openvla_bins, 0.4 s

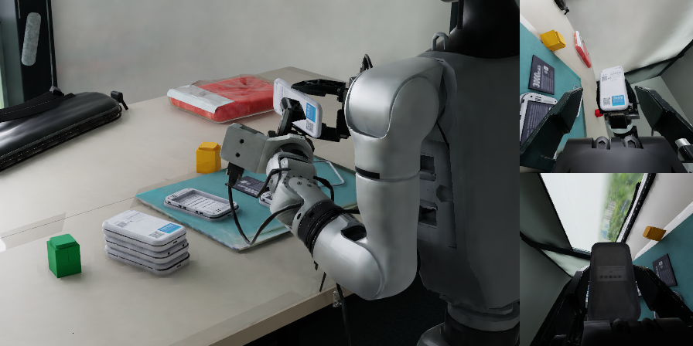R 56 -98 1377, -97 -16 20, -2 81 59, 60. L 29 -64 1314, -10 -45 88, 26 -87 -42, 75. Camera 550, 0 -93 -37

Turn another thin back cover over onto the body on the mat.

127 126 125 123 120 137 151 131 125 131 138 132 120 234
